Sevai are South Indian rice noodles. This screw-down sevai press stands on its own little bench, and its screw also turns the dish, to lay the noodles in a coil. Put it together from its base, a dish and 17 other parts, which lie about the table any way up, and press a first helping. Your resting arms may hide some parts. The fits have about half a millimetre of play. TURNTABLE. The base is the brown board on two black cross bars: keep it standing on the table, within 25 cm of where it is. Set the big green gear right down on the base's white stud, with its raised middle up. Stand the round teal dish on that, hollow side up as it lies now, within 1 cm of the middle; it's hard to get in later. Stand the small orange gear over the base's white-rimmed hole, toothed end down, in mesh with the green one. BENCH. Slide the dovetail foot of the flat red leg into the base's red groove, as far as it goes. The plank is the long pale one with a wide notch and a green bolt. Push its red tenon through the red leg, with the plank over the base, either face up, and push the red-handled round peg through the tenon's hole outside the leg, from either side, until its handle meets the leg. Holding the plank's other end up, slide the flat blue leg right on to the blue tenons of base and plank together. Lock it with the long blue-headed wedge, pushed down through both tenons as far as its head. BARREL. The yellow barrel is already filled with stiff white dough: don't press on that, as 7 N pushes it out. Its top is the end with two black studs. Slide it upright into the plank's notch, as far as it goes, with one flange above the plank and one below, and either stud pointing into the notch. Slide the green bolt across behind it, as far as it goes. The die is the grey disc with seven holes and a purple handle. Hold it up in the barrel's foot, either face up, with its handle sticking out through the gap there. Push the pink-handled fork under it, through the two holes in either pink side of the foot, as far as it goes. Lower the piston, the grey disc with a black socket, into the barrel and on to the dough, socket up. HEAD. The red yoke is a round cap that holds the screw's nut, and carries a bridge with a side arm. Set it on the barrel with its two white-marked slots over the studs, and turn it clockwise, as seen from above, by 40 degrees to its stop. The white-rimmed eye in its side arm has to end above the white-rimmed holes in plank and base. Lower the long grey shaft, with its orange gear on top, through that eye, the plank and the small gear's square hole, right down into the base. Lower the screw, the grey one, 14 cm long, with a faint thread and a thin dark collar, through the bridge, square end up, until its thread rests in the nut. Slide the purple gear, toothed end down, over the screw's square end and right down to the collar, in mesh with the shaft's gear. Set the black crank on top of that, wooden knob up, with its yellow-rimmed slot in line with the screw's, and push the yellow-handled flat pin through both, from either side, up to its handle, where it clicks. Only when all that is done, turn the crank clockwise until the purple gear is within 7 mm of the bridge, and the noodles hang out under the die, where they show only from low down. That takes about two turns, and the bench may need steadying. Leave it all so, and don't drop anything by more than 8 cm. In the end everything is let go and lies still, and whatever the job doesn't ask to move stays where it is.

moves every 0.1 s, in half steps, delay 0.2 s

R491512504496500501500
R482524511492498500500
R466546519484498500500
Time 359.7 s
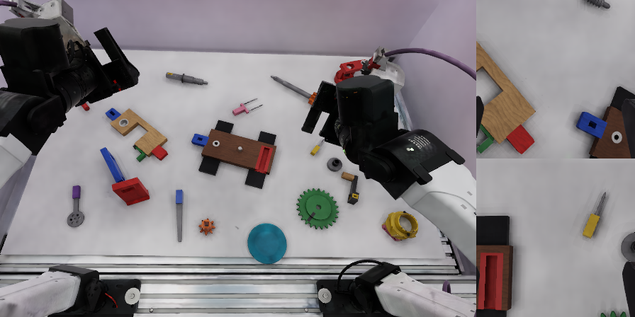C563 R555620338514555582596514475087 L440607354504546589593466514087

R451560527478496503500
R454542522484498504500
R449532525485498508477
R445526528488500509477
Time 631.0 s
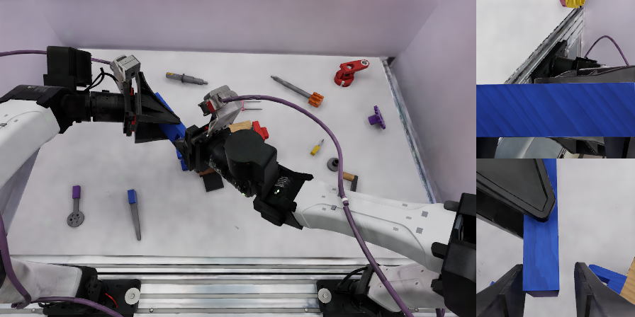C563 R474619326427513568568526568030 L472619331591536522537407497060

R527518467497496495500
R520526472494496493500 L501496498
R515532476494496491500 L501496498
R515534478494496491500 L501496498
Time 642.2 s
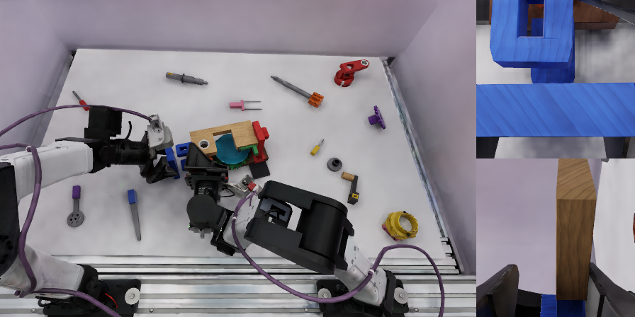C563 R479649335503499600500600501039 L464665332581553524528500404060

hold
R502504500
hold
hold
hold
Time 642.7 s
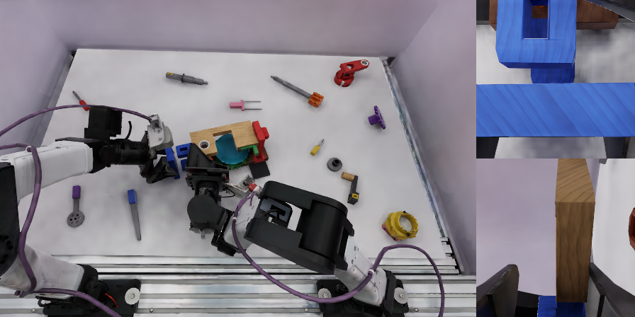C563 R479649335504499600501600501039 L464665332581553524528500404060

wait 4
L503500503
L508500506500500498490
L510500506
L513500509
L513500511
L514500513
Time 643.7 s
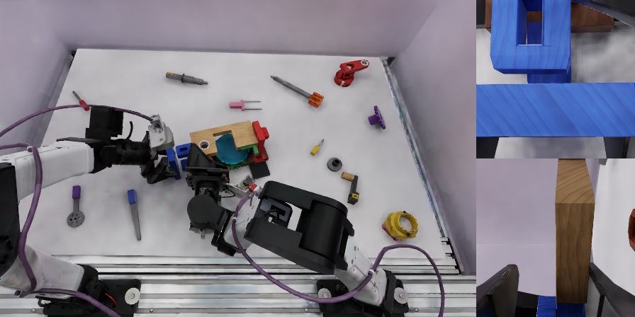C563 R480649335504499600501600501039 L465665332582553523527500404060

L512500516
L511502518
L513504519
L519504520
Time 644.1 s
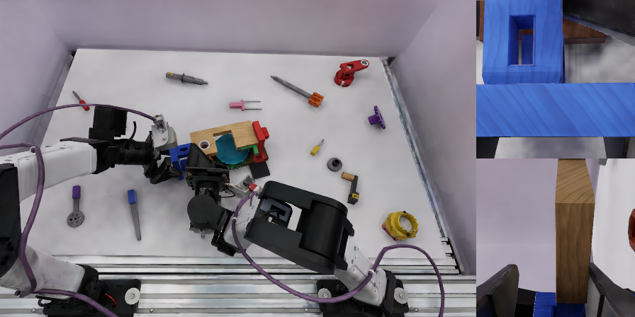C563 R480649335504499600501600501039 L467664331582553522526499403060

L519504520
L515504521
R496500499 L512502522506500501490
R496500499 L510504522506500501490
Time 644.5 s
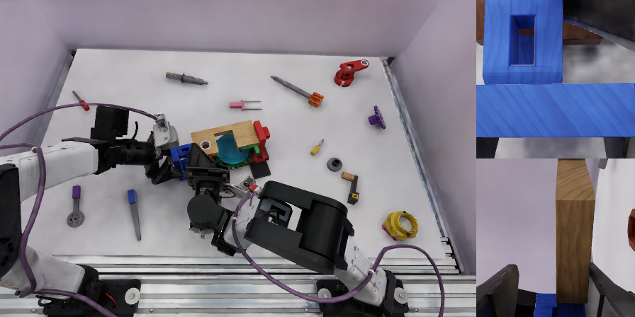C563 R480649335506499600501600501039 L468664331582553521527497404060

L510502522506500501490
L510502522506500501490
L509502520508500500490
L509500518508500500490
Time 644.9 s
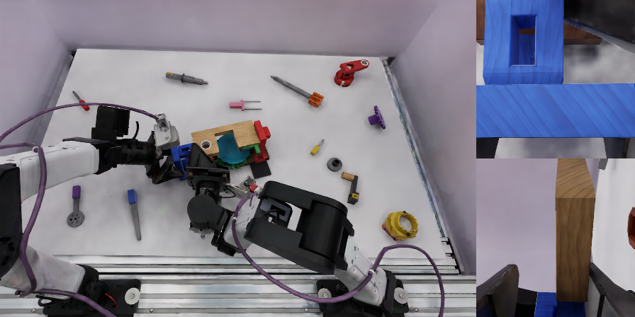C563 R480650336506499600501600501039 L468665331582553521527497404060

R496500499 L505498513506500501490
R496500499 L502496510
L502496508
L501496506
